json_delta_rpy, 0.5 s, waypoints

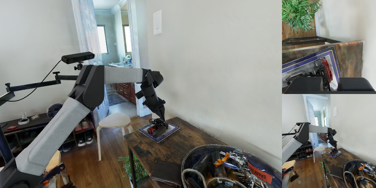R 545 152 71, 37 12 -92, 93 -6 36, 3. Camera 194 -357 410, 41 86 -31, 89 -45 -8

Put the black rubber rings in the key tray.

{"arm": {"position": {"x": 0.6, "y": 0.2, "z": 1.6}, "rotation": {"roll": -0.2, "pitch": -0.1, "yaw": 0.0}, "grip": 0.22}}
